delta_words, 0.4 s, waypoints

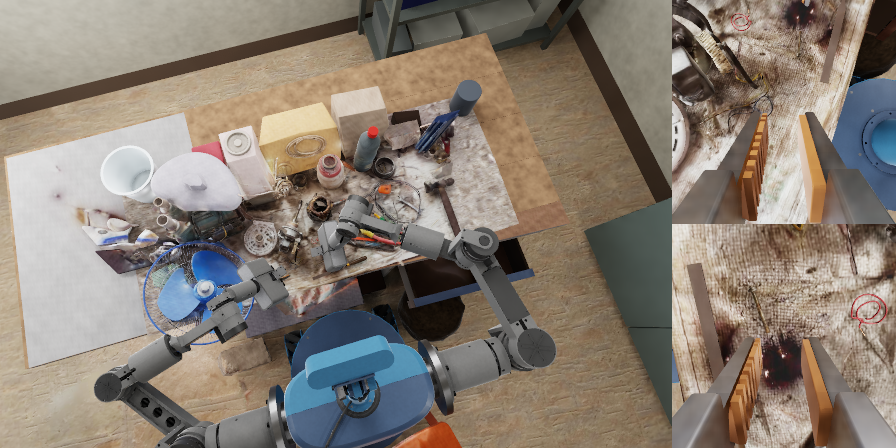R -40 1289 217, -23 97 -5, -22 -1 97, 19. L -160 1230 144, 42 85 32, 59 1 -80, 14. Camera 1348, 0 97 24, 100 0 0

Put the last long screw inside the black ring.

R left 6 down 2 near 17 ccw 3 open 1 L right 3 tipaway 0 close 1
